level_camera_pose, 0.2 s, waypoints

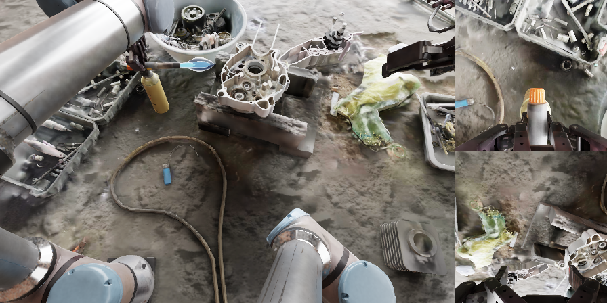R 337 307 312, -2 87 49, -100 -1 -3, 88. L -250 507 520, -1 100 -1, -2 1 100, 26. Camera 744, 1 91 42, 100 -1 0
R584577328498587549400499497088 L437627380499600499498501600026

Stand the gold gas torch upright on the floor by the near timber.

L437625380500600500498500600000
